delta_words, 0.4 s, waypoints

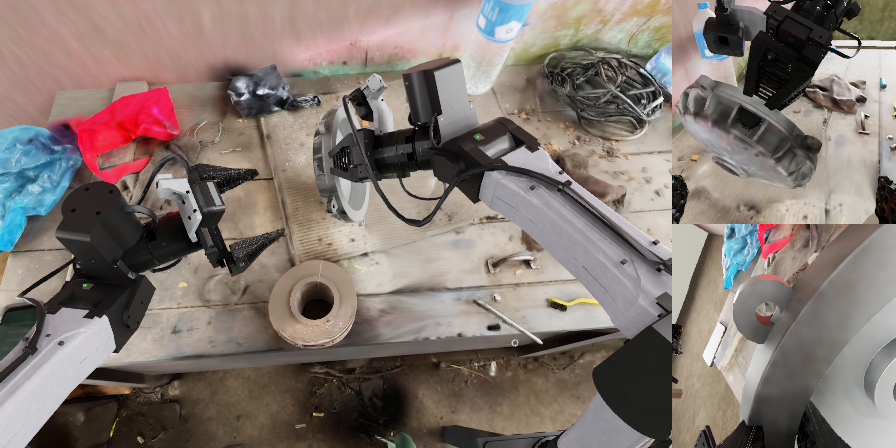R -12 486 321, -85 50 17, 52 73 46, 14. L -100 462 242, 89 10 44, 44 10 -89, 94. Camera 704, 0 91 42, 100 0 0

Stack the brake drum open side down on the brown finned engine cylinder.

R left 5 up 72 near 25 tipnear 2 ccw 5 tipleft 17 close 14 L right 2 up 5 near 1 tipaway 2 cw 1
